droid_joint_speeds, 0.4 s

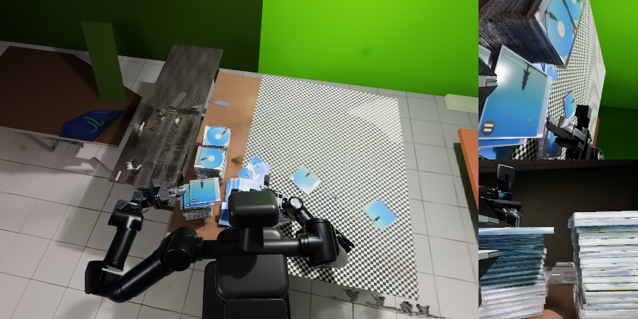R joints 1 -29 30 -107 -114 42 -3, 317 59 164, 24 97 -5, -3 -5 -100, 29. L joints 45 54 32 -119 38 7 -60, 322 303 201, 36 -84 -41, -92 -40 0, 0. Camera -170 34 1365, 49 0 -87, -2 -100 -1

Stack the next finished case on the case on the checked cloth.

[-0.12, 0.11, 0.10, 0.11, 0.03, 0.06, 0.04, 0.74, 0.00, 0.00, 0.00, 0.00, 0.00, 0.00, 0.00, 1.00]
